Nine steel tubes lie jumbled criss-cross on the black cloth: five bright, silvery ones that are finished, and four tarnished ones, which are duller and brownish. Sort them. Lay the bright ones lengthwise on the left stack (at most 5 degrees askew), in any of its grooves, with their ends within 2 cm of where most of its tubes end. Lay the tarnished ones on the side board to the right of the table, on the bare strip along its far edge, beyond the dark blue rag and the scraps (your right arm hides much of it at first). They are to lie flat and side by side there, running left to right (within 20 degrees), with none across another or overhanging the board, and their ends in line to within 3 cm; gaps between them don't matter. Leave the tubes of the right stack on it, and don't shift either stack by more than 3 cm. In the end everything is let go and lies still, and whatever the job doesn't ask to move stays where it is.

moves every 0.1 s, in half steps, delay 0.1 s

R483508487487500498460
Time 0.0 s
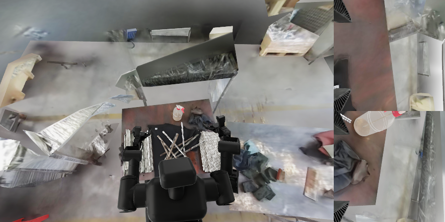C566 R588778360475560576595499532108e598767240 L452808356510555583599498490108e447772221

R468516471473502499460
R441524456478496502460
R458502469480500500460
R479508483479504498460e620424536
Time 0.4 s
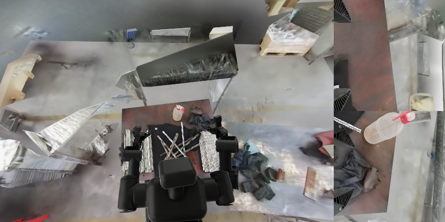C566 R581782354473568568594504533067e600766245 L452808356510555583599498490108e447772221

R480512469460514493465e615414585
R442522437449518499477e606414581
R412524402440522505490e606410569
R392532371435528512500e590424539
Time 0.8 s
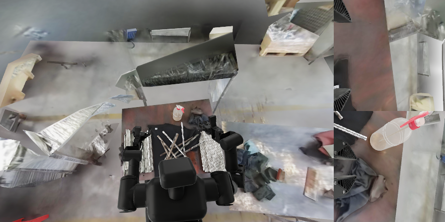C566 R573787353474574563594506532029e608761247 L452808356510555583599498490108e447772221

R387548341430538517500e565448513
R387570319429546521500e532480476
R386590305429550523500e498510443
R384602305439546523500e461538405
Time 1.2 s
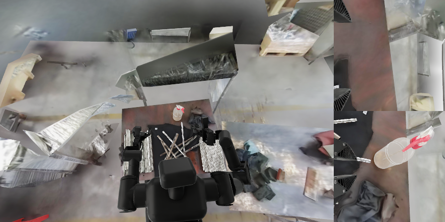C566 R556788342474580555596520517028e613757246 L452808356510555583599498490108e447772221

R380588337463536523500e428550381
R386560384488532522500
R396546409498532521500
R405540413498528521500
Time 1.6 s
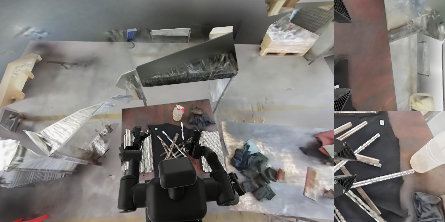C566 R535803316476585546593534485028e601764226 L452808356510555583599498490108e447772221

R417534421497526519500
R443526443498520513500e470484432
R455518453497512509500e493486463
R479510475
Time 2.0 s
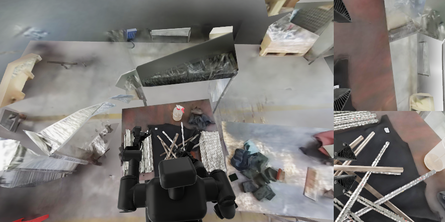C566 R521808305476582551585544470028e588764207 L452808356510555583599498490108e447772221

R487506486
hold
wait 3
R487528506498502502500
R476554514496502503500
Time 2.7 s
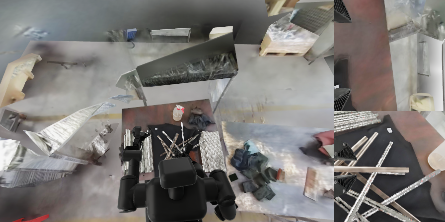C566 R519810303475582551584544469028e588764206 L452808356510555583599498490108e447772221

R471566517494500501500e493518538
R482540513e511514537
R488530512
R486532513
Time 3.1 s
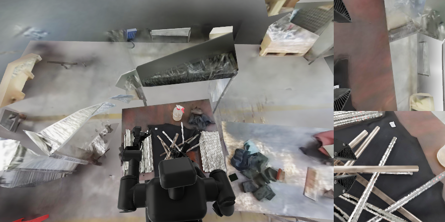C566 R515820305475584549583544467028e587766211 L452808356510555583599498490108e447772221

R490526510
R493512505e514504524
R497504505500500502472e518502521
R500502502500498500472
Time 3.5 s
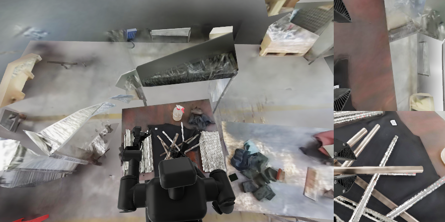C566 R513824307475584549583545467024e587767214 L452808356510555583599498490108e447772221

R500500502500500500480
R502500502500500498486
R502500502500500498486
R500500500500500500486
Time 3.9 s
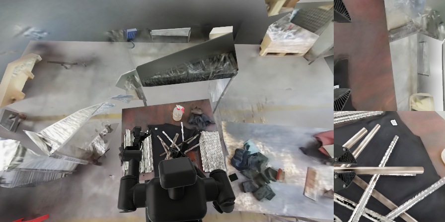C566 R513824307474584549583545467014e588767215 L452808356510555583599498490108e447772221

R500488500
R500476500
R500442500489500506490
R500416500476500512490e507512550
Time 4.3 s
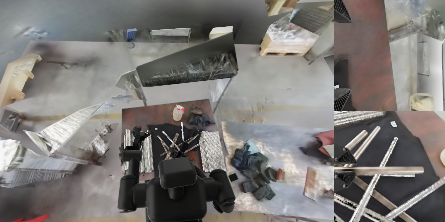C566 R513822305474585546583544466014e588767215 L452808356510555583599498490108e447772221

R503432518487500508490e508510543
R506472523
R503498506
R503498504
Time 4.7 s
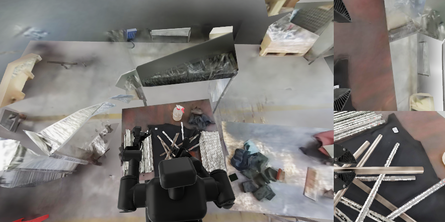C566 R512812306470587538581545462014e588769221 L452808356510555583599498490108e447772221

R503498504
R503498504
R503498504
R503498504
R503498504
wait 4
R529498505500506500490
R556498508500512498490
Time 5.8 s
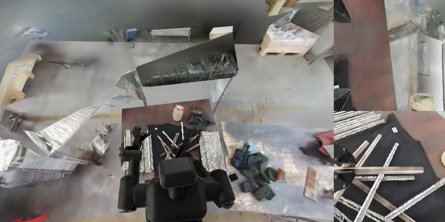C566 R514812307470587539581545462014e589768221 L452808356510555583599498490108e447772221

R598502513499518496490
R618502514497522496490
R635502519497524492490
R633500519497524494490
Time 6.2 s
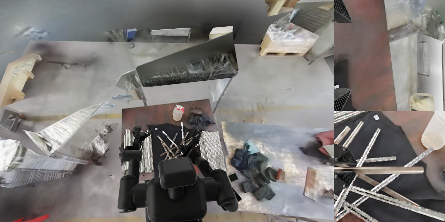C566 R532812310477588541576543452014e597764217 L452808356510555583599498490108e447772221

R633500519497524494490
R635502517497524494490
R635502519497524494490
R637502518495524495490
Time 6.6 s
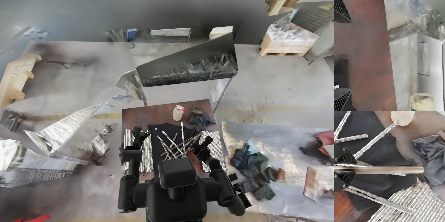C566 R558811314486589542569540439014e607758214 L452808356510555583599498490108e447772221

R637502518495524495490
R637502518497524494490
R637504518497524496490
R637506518497526496490
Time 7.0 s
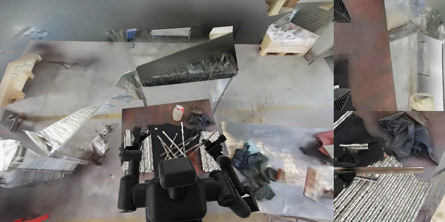C566 R584811318494591541559537428014e614752212 L452808356510555583599498490108e447772221

R637508518497526494490
R635508517497524496490
R635506519498524498490
R635506519497524496490
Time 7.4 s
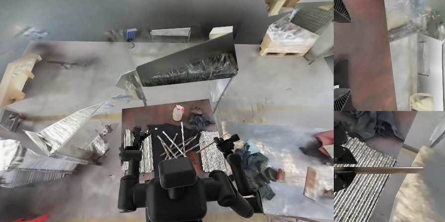C566 R610812322503592540546534418014e619749214 L452808356510555583599498490108e447772221

R634504521497524496490
R634504521498524498490
R636502523500524498490
R634504523500524498490
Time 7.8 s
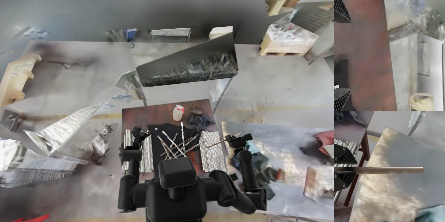C566 R636814326510592537532532411014e623746219 L452808356510555583599498490108e447772221

R632504521500524500490
R632502521498524500490
R634502521498524498490e518488566
R632502523500524498490e517486572
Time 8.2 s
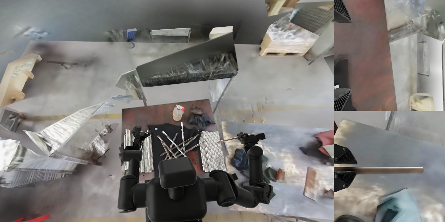C566 R662815330516593533517531406014e628743230 L452808356510555583599498490108e447772221

R626512522500524500490
R628516522500524500490
R592540516500520500490
R561560512498518500490
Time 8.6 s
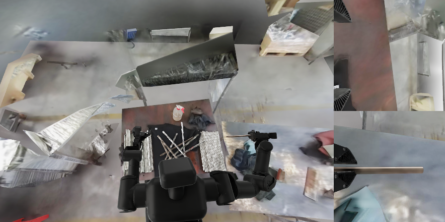C566 R687818334522593531502531405014e631739245 L452808356510555583599498490108e447772221

R521564504498510500490
R503548506
R496534503
R498526498
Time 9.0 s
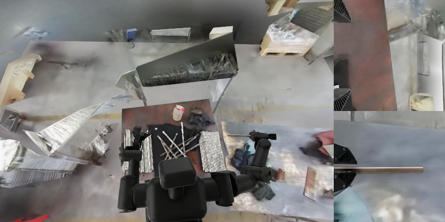C566 R693828335524593529496531405014e629738256 L452808356510555583599498490108e447772221

R500514498
R498508498
R500504498
R500504498
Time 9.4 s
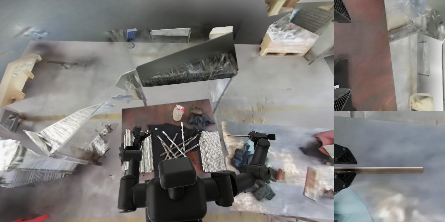C566 R693830336524593529496531405014e628739258 L452808356510555583599498490108e447772221

R500504498
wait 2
R499504496
R499504496
R499502496
hold
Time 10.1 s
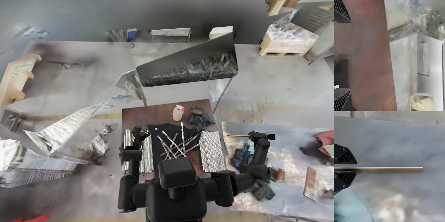C566 R692831336524593529496530405014e628739258 L452808356510555583599498490108e447772221

hold
hold
hold
hold
hold
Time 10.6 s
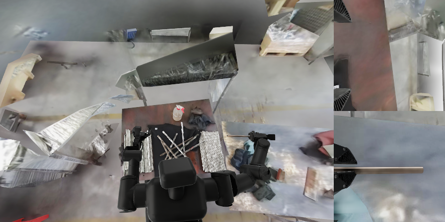C566 R692831335524593529497530405014e628739257 L452808356510555583599498490108e447773222

hold
R500502500500500500514 L518502489491494494460
R500502500500500500507 L537506477482486489460
R500500500500500500505 L566500470474480480460
L583500463467478475460e540504544
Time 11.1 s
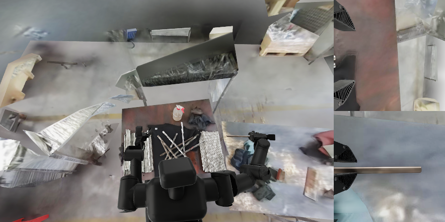C566 R693831335524593528496530405020e628739257 L456810352507563577600492498079e452773224

R498486502 L589496462467478473460
R500474500 L579502455465476474466
R502450500500500500507 L595510442458476469479
R504434497500500500507 L606514434453474466492
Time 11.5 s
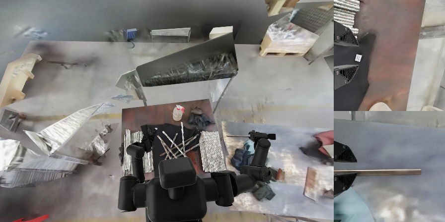C566 R692827336523593528496530405021e629738255 L472810344508576564596477515033e456774230

R506436499500498498505 L619516426451474464500e499500514
R506448497 L624520423451476466500
R504474497 L618520430458482471500
R504490499 L613514439463482472500e507500503
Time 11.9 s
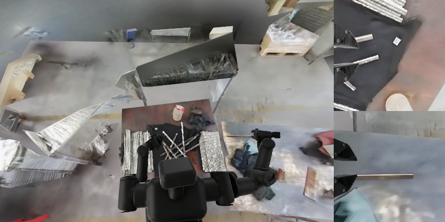C566 R692816336524593528497530405026e632737250 L494813331518590540584465541029e456774233

L600512444468484477500e481500509
L583510453473488483500
L557508466481492487500
L539506477488496492500
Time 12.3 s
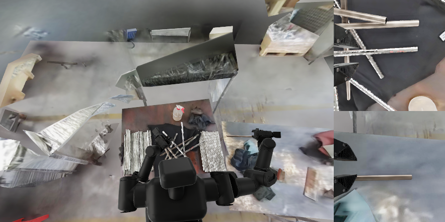C566 R692815336524593529497530405026e632736250 L513814321530593523572463559029e454774235

L522502486493498495500e491500506
L509500494e489500506
hold
hold
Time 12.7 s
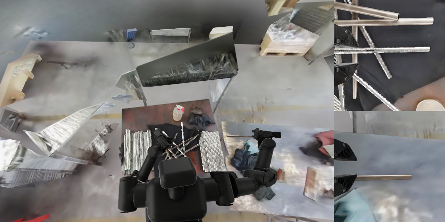C566 R692815336524593528497530405026e632736250 L516815318532593520570463561029e451773237

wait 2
L502524502492500510500
L506546501483500519500
L507554505482502526500e438460633
L507550507483504527500
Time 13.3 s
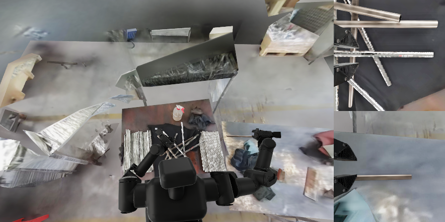C566 R692815335524593528497530405026e632736250 L518821318525596511571474565029e445771247

L505548507493504518500
L505542507499502506500
L506530497e494488521
L508516497e486484527
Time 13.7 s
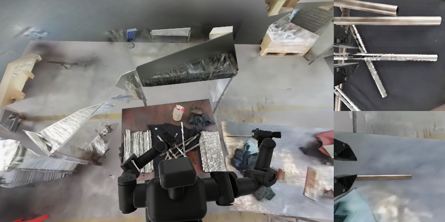C566 R692815335524593528497530405026e632736250 L519830318516599505574484565029e442766261

L499506504503502504471
L498502502502502502471
L500502500500500500480
L500502500500500500488
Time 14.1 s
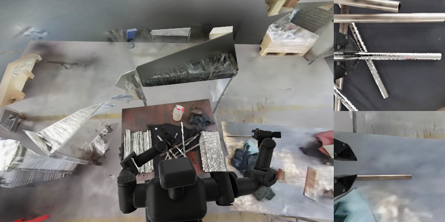C566 R692815335524593528497530405026e632736250 L519831318516599506575484565013e441764264

L500500500500500500488
L500500500500500500488
L500488500
L500476500
L503460504511500496490
L503450506523498490490e457490496
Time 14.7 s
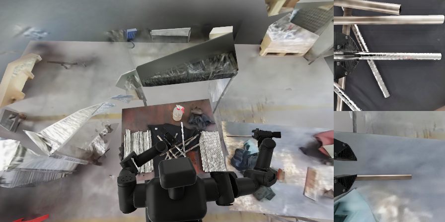C566 R692815335524593528497530405026e632736250 L519828318516599507575484564013e440764264

L502450500526498487490e447490489
L502450498528500489490
L504448497528500489490
L505452491525498490490
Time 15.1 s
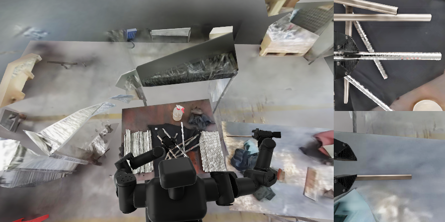C566 R692815335524593528497530405026e632736250 L519818320523594526572466561013e432763261

L503472493513498494490
L505492493
hold
hold
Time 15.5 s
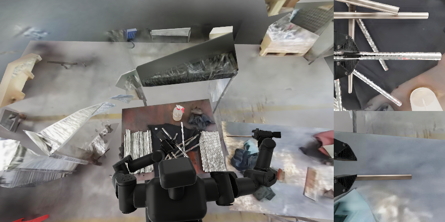C566 R692815335524593528497530405026e632736250 L519813319526591534570459558013e427763258

hold
L473500495500508500490
L443500490498514502490
L399500490497522507490
L380496489495528509490
L362496492497528515490
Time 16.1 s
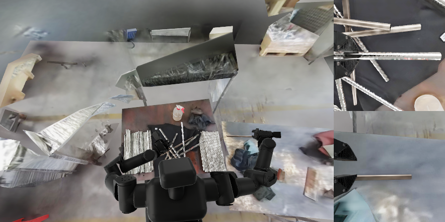C566 R692815335524593528497530405026e632736250 L506815315528592527578462550013e415756256

L366494491497528517490
L366496489494530521490
L364496492492530524490
L365504494495528527490
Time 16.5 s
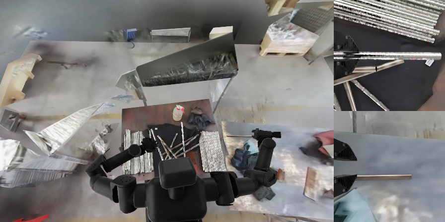C566 R692815335524593528497530405026e632736250 L480815311521596516591475532013e398740254

L364510492495528531490
L401538491495526531490
L435562497497522527490
L477560496497512515490
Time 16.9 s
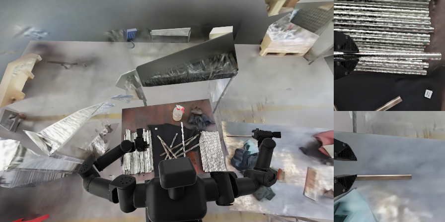C566 R692815335524593528497530405026e632736250 L456820309503599510599496514013e392732253

L496548499
L504532499
L501524496
L500512500
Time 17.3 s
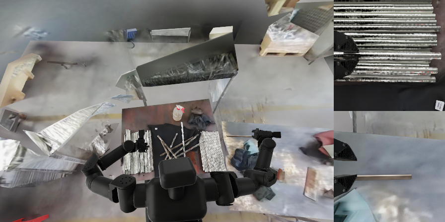C566 R692815335524593528497530405026e632736250 L454828309499600509599500511013e395735255

L500504500
hold
hold
R469496487498490498500 L502500500500500500514
R441494476493480497500 L502500500500500500508
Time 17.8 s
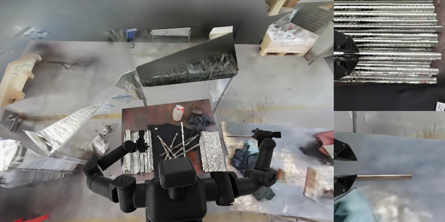C566 R691815335524593528498530404026e632736248 L454829309499600509599500511014e395736255

R408492460489468496500 L502500500500500500506
R389490449487460494500
R380486444486458492500 L502486500
R382486444488458490500 L502472500
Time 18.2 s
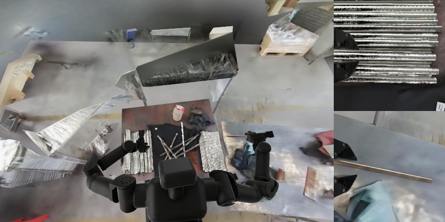C566 R673813327521594526521522405026e632738234 L454829309499600509599500511020e395735255

R381486446490456490500e479512425 L499448504500500500507
R381486446492458491500e478510431 L495432507502500500507
R379488448495458493500 L497436509502500500506
R379490448496458491500 L497446507
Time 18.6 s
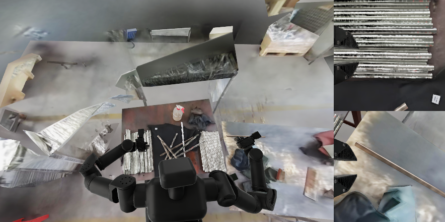C566 R648810317520595526551513415026e628740219 L455819308499600508599500511026e393732255

R379496446498458490500 L497470505
R377498447499458492500 L495488507
R377500447501456494500 L496498503e495484505
R373500447501456496500 Le495482507
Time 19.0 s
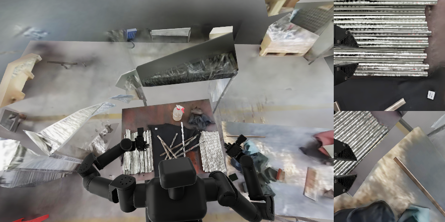C566 R625809307518594530575507434026e624739207 L455814309499600509599500511027e392730255

R374502443502458498500 L496498501
R373500445504456499500
R372502443505456503500
R373500445505458505500
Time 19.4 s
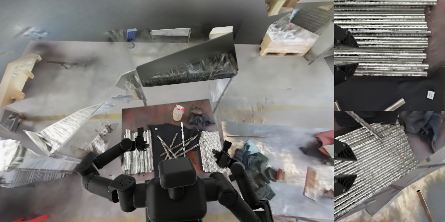C566 R601809296510592537592506461026e620736197 L455814309499600509599500511027e392728256

R372500443505458507500
R370500444506458509500e475484460
R372500441506458509500e480482467
R370498444504458511500 Le495486505
